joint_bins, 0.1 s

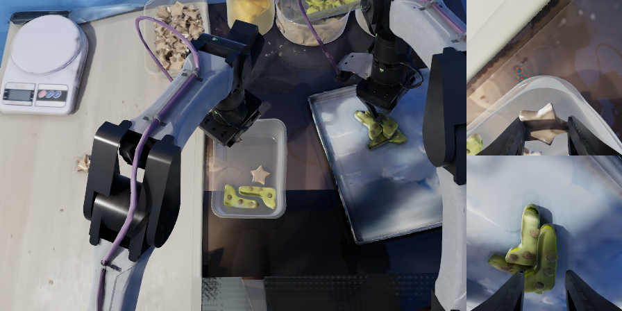R joints -1 135 107 -73 3 -44, 404 -266 46, -19 -4 -98, 67 -73 -10, 30. L joints -30 140 116 -66 0 -71, 404 11 43, 0 0 -100, 65 -76 0, 31. Camera -1 8 860, 41 1 -91, -14 -99 -8

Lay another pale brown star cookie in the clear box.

128 128 127 129 128 128 87 128 128 126 130 128 128 81
